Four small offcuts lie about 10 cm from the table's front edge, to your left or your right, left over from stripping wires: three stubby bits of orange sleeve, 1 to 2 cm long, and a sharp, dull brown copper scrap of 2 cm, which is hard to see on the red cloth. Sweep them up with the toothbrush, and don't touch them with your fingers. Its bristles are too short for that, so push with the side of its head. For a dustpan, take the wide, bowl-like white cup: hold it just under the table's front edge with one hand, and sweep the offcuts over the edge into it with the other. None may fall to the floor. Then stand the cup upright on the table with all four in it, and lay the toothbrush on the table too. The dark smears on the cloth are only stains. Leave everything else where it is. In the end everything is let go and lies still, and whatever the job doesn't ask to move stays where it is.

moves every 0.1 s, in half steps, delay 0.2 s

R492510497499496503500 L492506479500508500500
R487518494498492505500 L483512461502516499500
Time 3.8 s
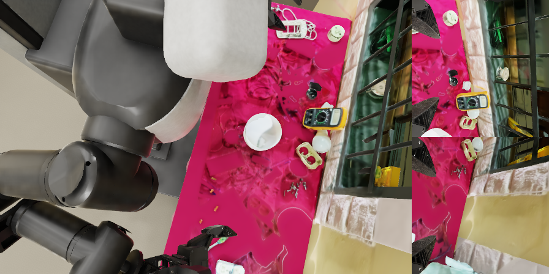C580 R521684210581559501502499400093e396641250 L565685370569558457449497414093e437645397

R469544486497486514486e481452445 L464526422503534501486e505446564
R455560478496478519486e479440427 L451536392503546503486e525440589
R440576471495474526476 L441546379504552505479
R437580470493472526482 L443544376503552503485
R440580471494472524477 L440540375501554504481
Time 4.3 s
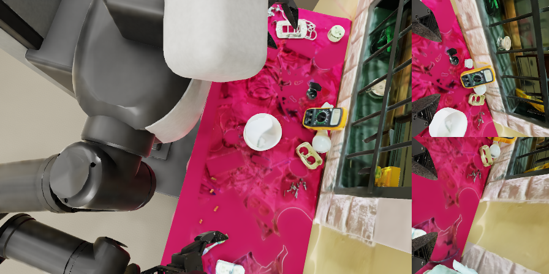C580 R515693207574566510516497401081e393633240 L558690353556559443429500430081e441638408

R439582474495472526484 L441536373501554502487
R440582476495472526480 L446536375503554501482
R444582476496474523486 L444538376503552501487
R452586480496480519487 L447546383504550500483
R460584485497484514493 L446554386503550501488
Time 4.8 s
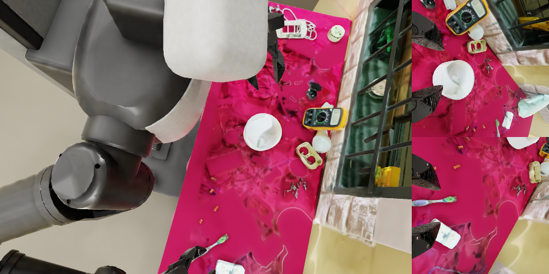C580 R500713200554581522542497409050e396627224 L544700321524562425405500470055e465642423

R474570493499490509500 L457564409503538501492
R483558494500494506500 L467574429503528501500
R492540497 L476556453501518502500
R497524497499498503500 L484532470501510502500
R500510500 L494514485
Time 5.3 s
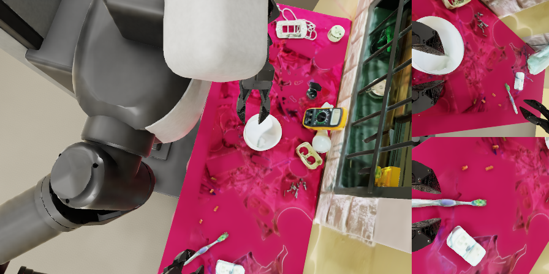C580 R492731197543586526551500414041e400628216 L534715299498564423400500503041e491655420

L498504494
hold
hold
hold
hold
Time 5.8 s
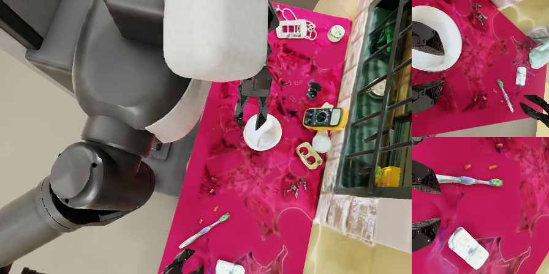C580 R492733196543587526552500415041e401628215 L532718296495564424400500506041e493658417

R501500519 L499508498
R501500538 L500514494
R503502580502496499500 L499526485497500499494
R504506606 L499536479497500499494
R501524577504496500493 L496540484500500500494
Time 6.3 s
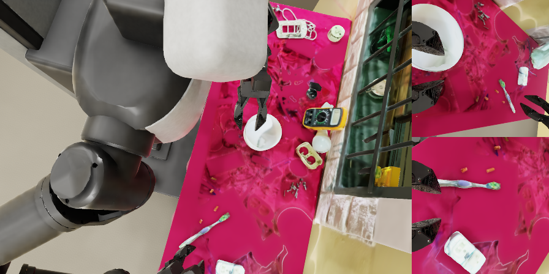C580 R493733201542587525552499415041e401629216 L532721295495565424400500506040e493659416

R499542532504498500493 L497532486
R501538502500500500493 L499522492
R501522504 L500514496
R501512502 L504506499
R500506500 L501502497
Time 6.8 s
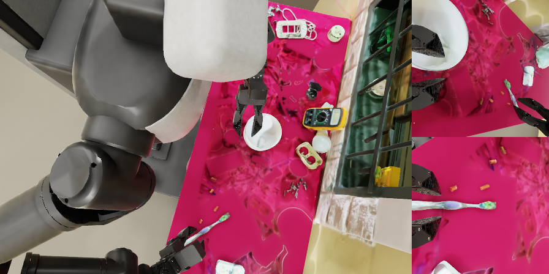C580 R493740213542587527554500416034e401631218 L532729293495565424400500506034e493662413

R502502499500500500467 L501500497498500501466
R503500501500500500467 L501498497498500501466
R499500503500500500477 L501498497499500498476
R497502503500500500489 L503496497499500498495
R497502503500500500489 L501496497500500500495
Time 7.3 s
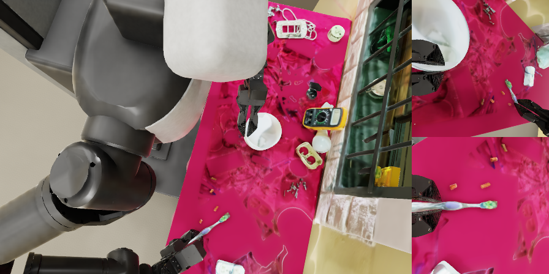C580 R493741213542587527554500416012e401632218 L532730293495564424400500506006e493662412

R497502503503500501489 L501498497500500500495
R497488503 L500486500
R498474501 L499474503
R503460497 L501464502
R505456496 L501464504
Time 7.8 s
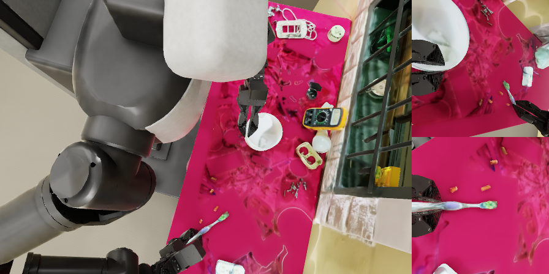C580 R492740213541587528554501416012e401631218 L532727292495564423400500506006e493662412

R503474497 L501478502
R503490497 L500494504
R503496497 L498502505
R503496497 L500502504
R503496497 L500504504
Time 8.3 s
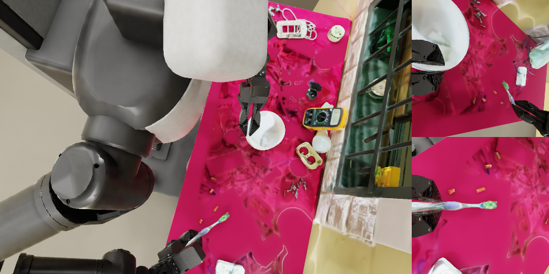C580 R492735213541587528554501416012e399628219 L532722292495564423400500506006e493661413

R504498499 L500504504
L499502503
hold
hold
hold
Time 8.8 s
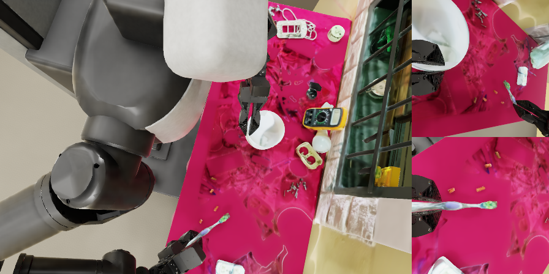C580 R493734213542587527554501416012e399628218 L532722292495564424400500506006e493661414

R500492496497496499490 L487498511
R497486493498494501490 L472496523500502500495
R490484474497480503490 L439498549498508501495
R486482458495466504490 L411498570498512501495
R483492442493460505490 L395504585500514500495
R480500441493460505490 L393502585500514500495
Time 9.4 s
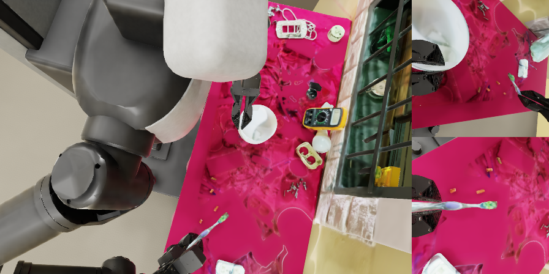C580 R492731211538587531563500423012e401626215 L523721300493564423400500510006e490653421

R482518447493468505490 L392506588503514501495
R487530456495474504490 L391504586503516501495
R490528474500482504490 L391502586501516502495
R493522481499490503490 L390504589501514502495
R495512493 L388506589501516504495
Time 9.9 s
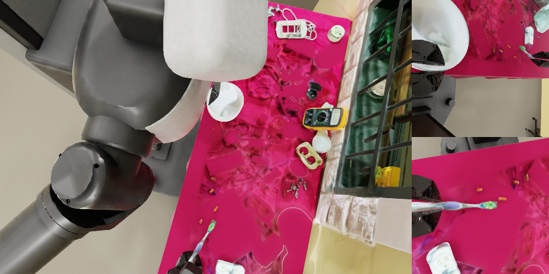C580 R489733199525589538584499445012e409623203 L497722321484564425402501522006e492628436

R497506497 L391504584501516504496
L430502552501510504496
L443516519501512504496e433508510
L467522493500506500496
L450538474498510501496
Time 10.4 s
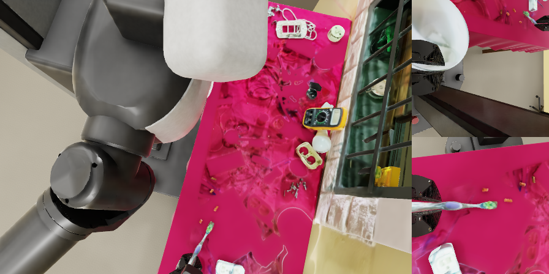C580 R489735198524589538585499448012e412624200 L474724339474565428406500534005e505616437

L456562440497514499496
L470576404496512501496
L488580385496510500496
L485584388497514499496
L481578387497514499496
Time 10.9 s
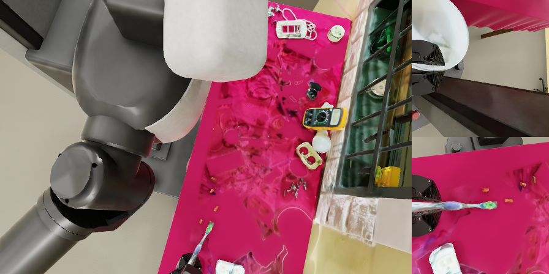C580 R488735198523589538585500448012e412624200 L462738328464565433412499547005e477634431

L480574384497512499496
L477554376498510501496
L478534367498506501496
L477510359
L475498360
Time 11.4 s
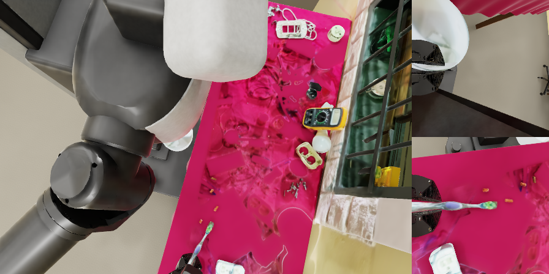C580 R488735198523589538585500448012e412624200 L456757300456565438418499557005e468661407

L477492361
L481494366
L489494376
L494494383
L500496397
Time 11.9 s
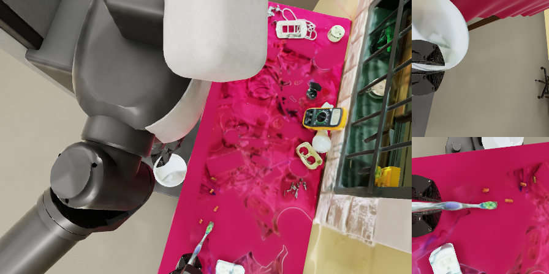C580 R488735198523589538585500448012e412624200 L451758267456565438418500558005e464672382

L500494410e537518428
L503496439e541516455
L502498461
L499500481
L500496489
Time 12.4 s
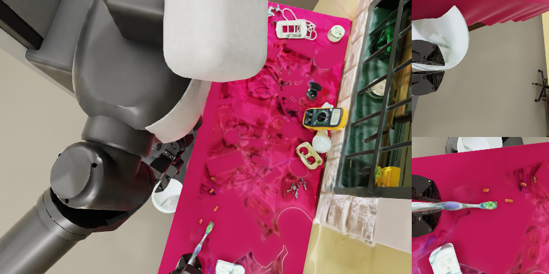C580 R488735198523589538585500448012e412624200 L451758247456564438418500557005e469676365

L502498495
L502496495
L502496493
L502496493
L500498496
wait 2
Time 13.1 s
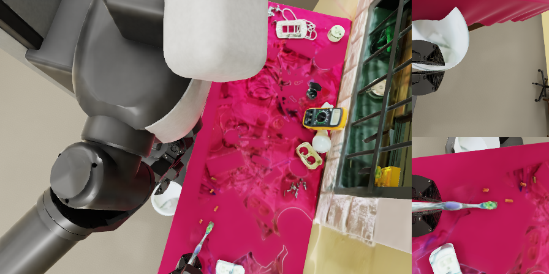C580 R488735198523589538585500448012e412624200 L451758245456564438418500558005e470676363

hold
R497510503
R491518505
R488522509
R489524506 Le526508505
R485514512 Le533508507
R479504517 L502504506
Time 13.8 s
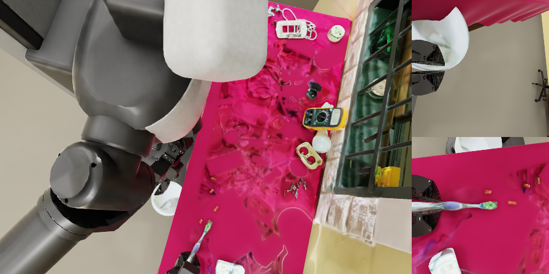C580 R487739198524590538585499448012e412624201 L450757245456564437418500557005e470676363

R460500530
R450500536
R443500543
R445498540 Le531506503
R445498540 Le534508504
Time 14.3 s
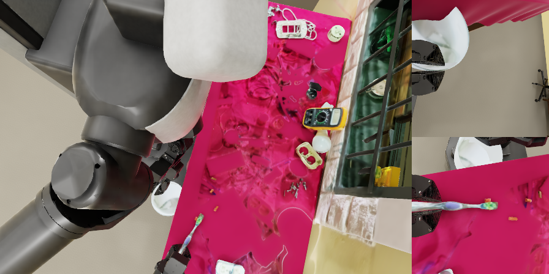C580 R479740205524590538586499448012e407623205 L450758245456564437418500558005e473677363

R446498539
R445498540
R445498540
R451500535
R457500533 Le526504501
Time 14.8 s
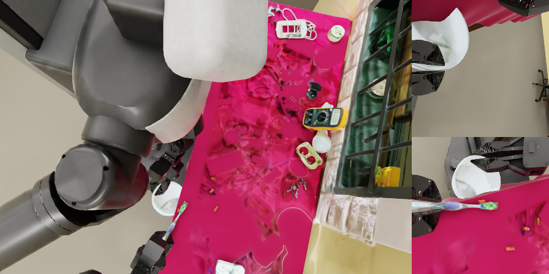C580 R465740215524590538586499448012e399618213 L451758245456564437418500558005e477678364

R474482523 Le526504501
R487464511
R541466489500496500490 L500500504
R581480476501492502490 L501500508
R616488469499490498490 L504500522
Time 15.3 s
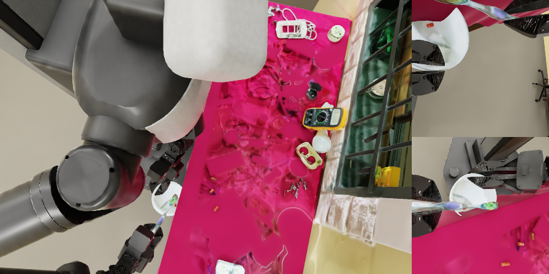C580 R459737220523590538586501448012e396613217 L451758245456564437418500558005e480679365

R620496467499488496490 L508500531e525502531
R620498472499488496490 L507502536e528502534
R616500469499490498490 L512502536
R609500472501488497490 L508500531
R602502470500490500490 L505500526
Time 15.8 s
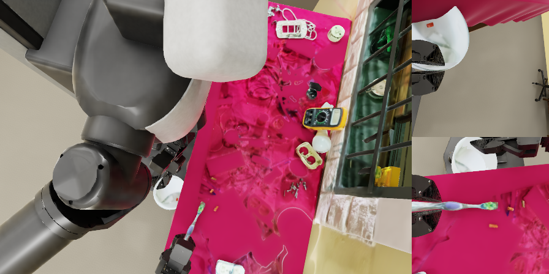C580 R486735212519590540590500456012e409621202 L452757251456564437418500558005e482679370

R571502479498494501490 L502500516
R546498487499494498490 L500500511
R518500496 L497498503
R506500498 L496498501
L496498500
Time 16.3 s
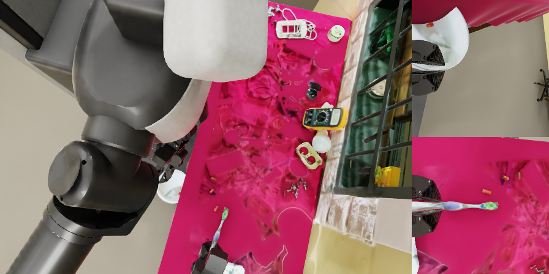C580 R505735207517590541592500462012e426624190 L454758256457565438418501558005e483678375

L496496500
L496496500
hold
hold
hold
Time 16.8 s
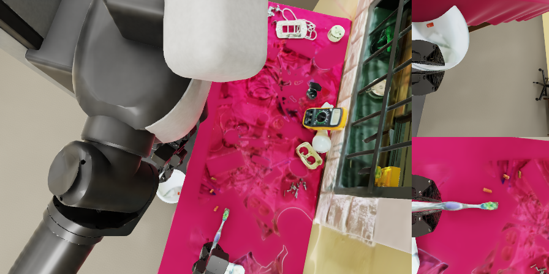C580 R505735206517590541593500462012e426624190 L453757256456564437418500558005e484678375

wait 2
R494510502
R491520504
R488526502
R488524502
R481514505
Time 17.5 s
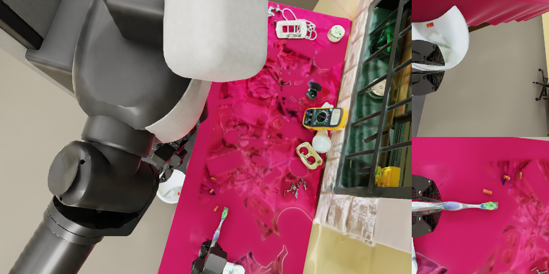C580 R504738208517589541592500462012e426625190 L454757256456564437418500558005e484678375

R474506510
R457502521 Le515502499
R444500528 Le515502501
R437500530
R439500530
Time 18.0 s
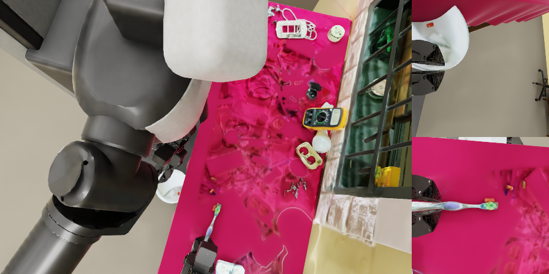C580 R497740211517589541593499462012e422624193 L454757256456564437418500557005e485678375

R439500530
R439500530
R436500528
R436500528
R438500528
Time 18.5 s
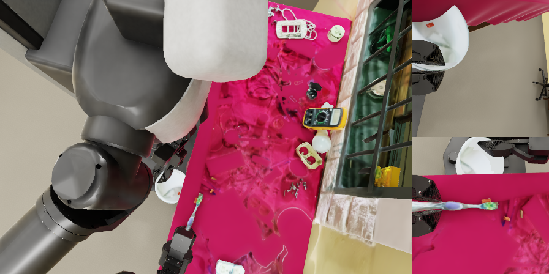C580 R482740219517589541593499462012e411621201 L453757256456564437418500558005e486678375

R439500530
R443500526 Le513500500
R449500524 Le515500499
R472480511
R489460504
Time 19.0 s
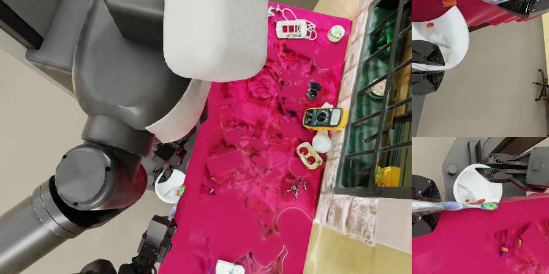C580 R467740227517589541593499462012e403616207 L454757256456564437418500557005e487679375

R550468492498492501490 L500500504
R598486482498486501490 L501500508
R637492478499482496490 L503502518
R634498481499482498490 L505500524
R629502479499480498490 L504500522
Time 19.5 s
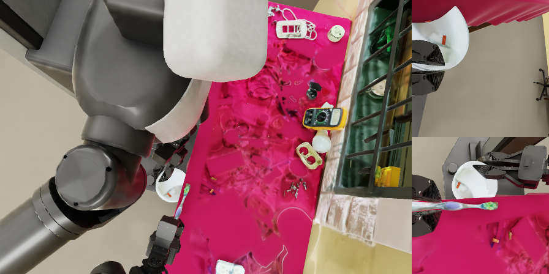C580 R477735226514590542595501468012e408615203 L454758257456565438418500558005e488678376

R622504477499482498490 L504496516
R588504479497488499490 L502496510
R555502481496492501490 L500496506
R522502492 L498496501
R510500492 L497496499
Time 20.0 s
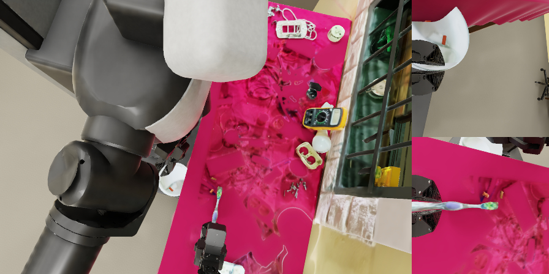C580 R505735223509589544598500480012e434619185 L455758262456565438418500558005e488678380

L497496499
R500502496 L499496498
R500502496 L499496496
hold
hold
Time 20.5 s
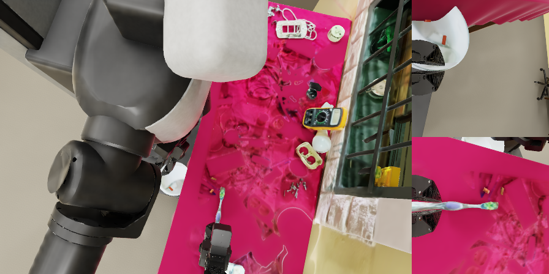C580 R507735222508590544598500482012e438619184 L455758263456565438418500558005e488678381

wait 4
R496510501
R492520501
R489524504
R491524505
R484514508
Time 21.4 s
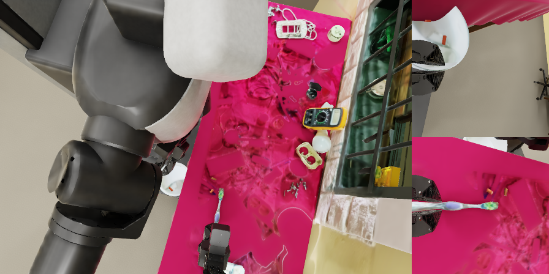C580 R506738221507590543598501482012e438621184 L455758262456564438418500558005e489678380

R478504510
R456500514
R441500518
R429500522
R429502522
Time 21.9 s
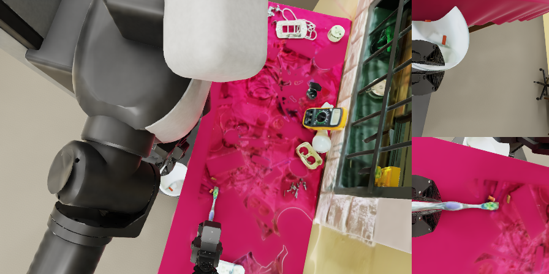C580 R500740223509590543598499481012e436619185 L455758262456564438418500558005e489678380

R434500523
R437498520
R437498520
R439498519
R445498519
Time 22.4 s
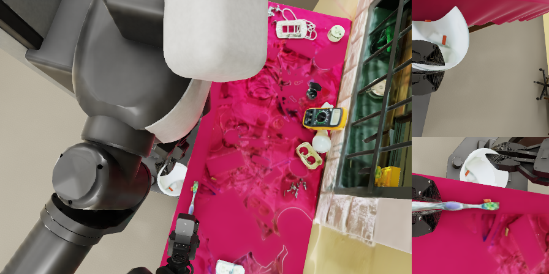C580 R483741228508590543598500482012e423617190 L455758262456564437418500558005e489678380

R453498516 Le511500500
R474480510 Le513500500
R489464506 L502504506
R541466502 L503506514
R583478499 L504504516
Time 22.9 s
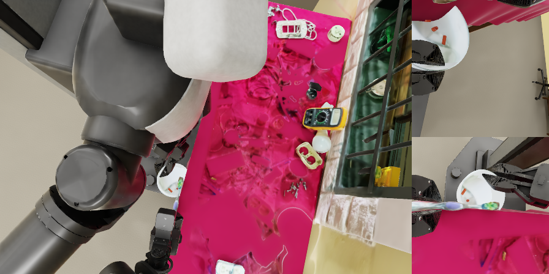C580 R472739231507590543598501482012e415614195 L455757262456564437418500558005e490678380

R619486498500496496490 L508502527500502500496
R623496503 L510500537
R617500499 L510500537
R601500502 L508498531
R560502494 L502496516
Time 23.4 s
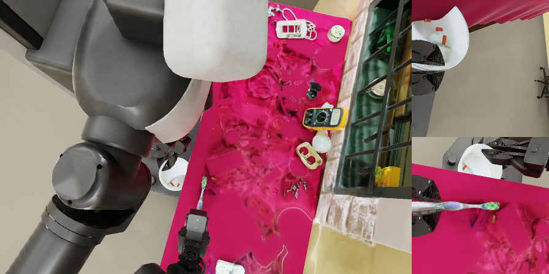C580 R495735231508589544598501481012e430615187 L457758268456565438419500558005e491677385

R527504486496496501490 L501498508
R523504498 L500496504
R518500502 L500496504
R505500502 L498496501
hold
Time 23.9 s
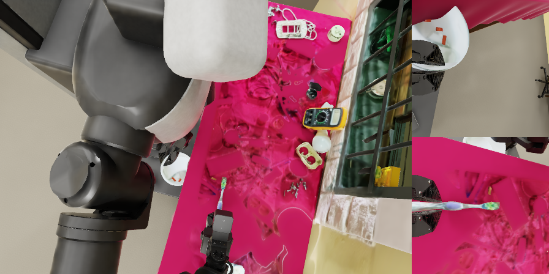C580 R509735230508590544598500482012e458606178 L458758272456565438419500559005e492675388

hold
hold
hold
hold
hold
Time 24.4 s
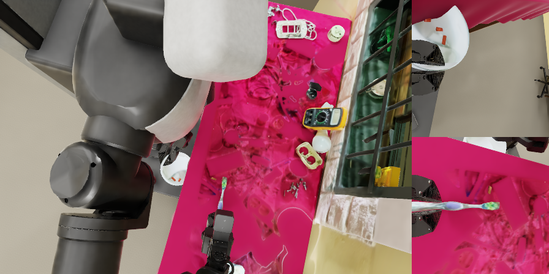C580 R509735230508590544598500482012e459606178 L458758272455564438419500558005e492675389

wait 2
R496510500
R492522501
R486528497
R486528497
R478518500
R472506504
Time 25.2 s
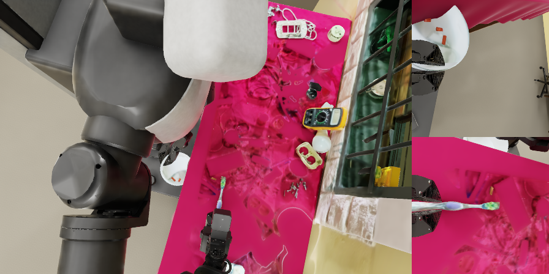C580 R508739231509589544598500482012e462607179 L458757272455564438419500558005e493675389

R455502511
R444500515
R438500517
R441500520
R446500520
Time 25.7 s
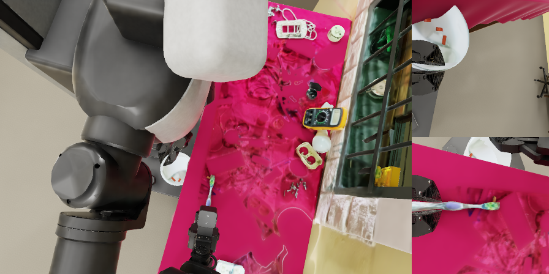C580 R497741232507590543599500483012e452609180 L458757272455564438419500558005e493675389

R449498519
R442500516
R436500518
R442500516
R449502513
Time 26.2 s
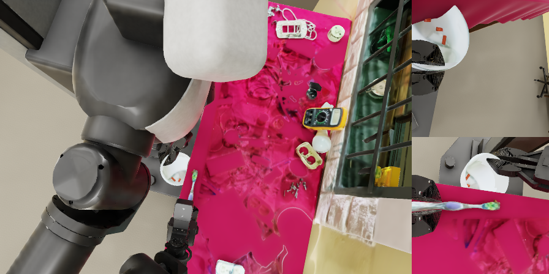C580 R483741237508590544598499482012e425616189 L458757272455564438419500558005e493675389

R471484509
R486468503
R529470493
R564478482502500499490
R590492477
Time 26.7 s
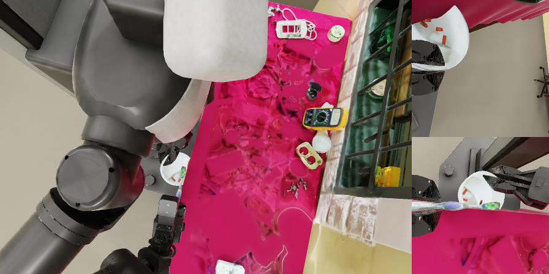C580 R475737239508589544598501482012e418613193 L458757272455564438419500558005e493675389

R596504472501500497490
R568506481
R542506482
R514504492
R504502494
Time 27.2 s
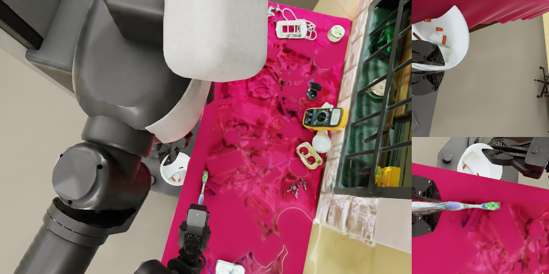C580 R494736235509588546598500482012e431615186 L458757272455564438419500558005e493675389

hold
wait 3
R499508498 L496500517
R500514500 L490500536
R500520500 L478502572
R498526501 L473500598
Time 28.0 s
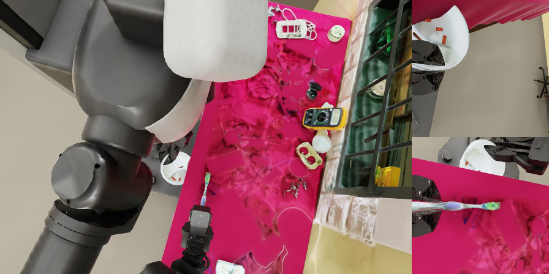C580 R495737234509588546598500481012e436614184 L458757274456564437419501558005e493674391

R495522498 L488490620
R490514495 L506478624
R492506501501498502521 L524466621501498502496
R492504501501498502521 L530456619503496501496e516414594
R496500500501500502519 L532442614502494499496e517402590
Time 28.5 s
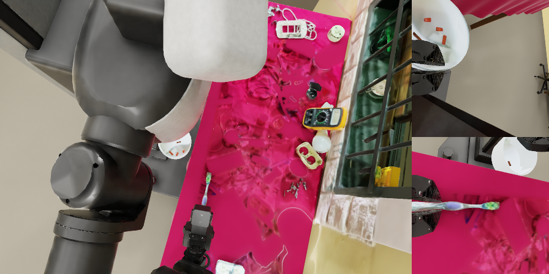C580 R496741234509588546598499482013e450610179 L456754299455563437419500558005e495662411

R500498500500500500509 L527428605500492500496
R502486499499500498506 L526420602502490499496
R499474503 L524418598502490499496
R515448505503506497513e386532543 L525416595501488502496
R512428493501502497511 L532420595503488501496
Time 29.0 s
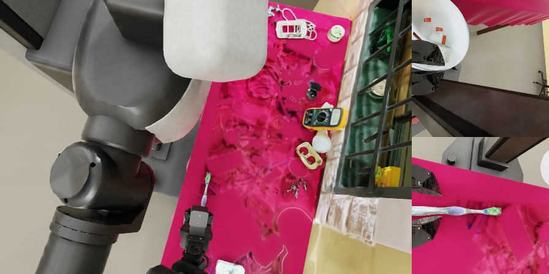C580 R493740234506589546599501484034e442612182 L464736326461564434414501552005e503636431

R504422483499502498532 L564452555504486499496
R502422476499502498527 L595480513502480499496
R502434476499502498536 L618496483499478498496
R502446478499502498524 L619506481501480497496
R501462485499500498520 L619506476501480497496
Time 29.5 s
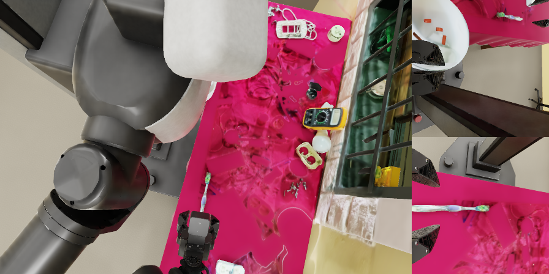C580 R494723231507588546598501482067e419616192 L480722339471564428407499537005e513613436

R501476491499500498511 L617506475499478498496
R500488496500500500505 L594516477499484496496
R500496500 L568526483499488498496
L535528491500494500496
L513530500
